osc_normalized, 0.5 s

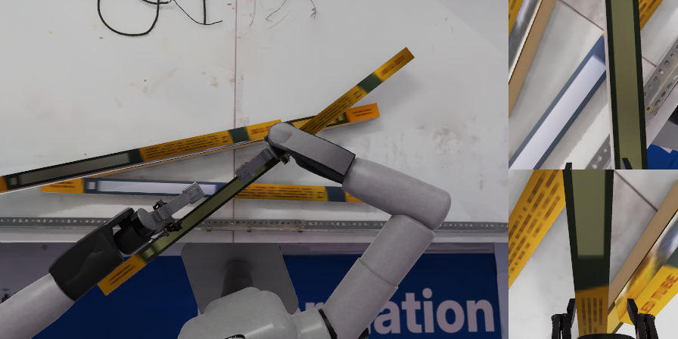R 428 -281 117, 7 -12 -99, 96 28 3, 64. L 347 90 112, 7 -13 -99, -96 -28 -3, 64. Camera 305 -100 1085, 9 -10 -99, -34 -94 6

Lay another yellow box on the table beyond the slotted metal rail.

[-0.041, -0.039, -0.015, -0.008, 0.011, 0.054, -0.81, -0.193, -0.086, 0.000, 0.001, 0.006, 0.051, -0.79]
